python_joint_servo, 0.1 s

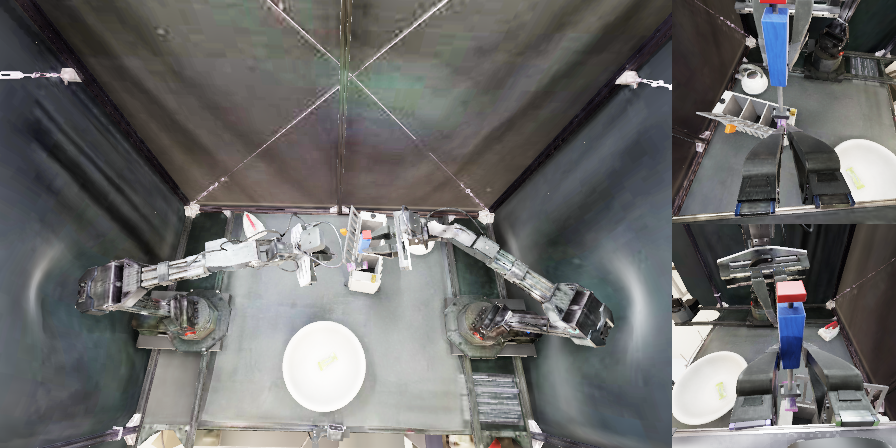R joints -39 -22 25 73 44 -80, 141 -66 384, -5 97 -25, 100 5 -1, 22. L joints 15 -14 12 1 36 0, 119 18 358, 19 -81 -55, -97 -23 -1, 0. Camera -166 17 1135, 44 0 -90, 2 -100 1
right.servo_j([-0.674, -0.387, 0.435, 1.279, 0.761, -1.399])
right.gripper.move(0.022)
left.servo_j([0.263, -0.239, 0.211, 0.020, 0.629, 0.005])
left.gripper.move(0.000)

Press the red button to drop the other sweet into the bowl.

right.servo_j([-0.546, -0.384, 0.449, 1.267, 0.710, -1.381])
right.gripper.move(0.000)
left.servo_j([0.201, -0.306, 0.296, 0.030, 0.637, -0.003])
